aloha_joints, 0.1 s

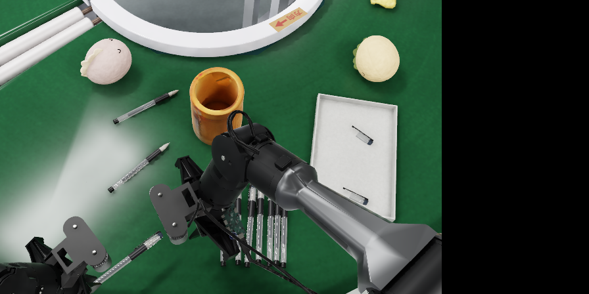R joints 40 111 -83 23 62 -86, 254 22 96, -13 32 -94, -89 -46 -3, 25. L joints -28 64 -27 -15 41 32, 167 174 78, 21 -29 -93, 76 65 -3, 5. Camera 7 -9 850, 45 -1 -89, 0 -100 2
[-0.497, 1.126, -0.478, -0.267, 0.708, 0.562, 0.06, 0.692, 1.934, -1.452, 0.402, 1.084, -1.504, 0.30]

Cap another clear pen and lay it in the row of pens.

[-0.554, 1.189, -0.533, -0.182, 0.729, 0.346, 0.00, 0.568, 1.910, -1.371, 0.367, 1.086, -1.559, 0.31]
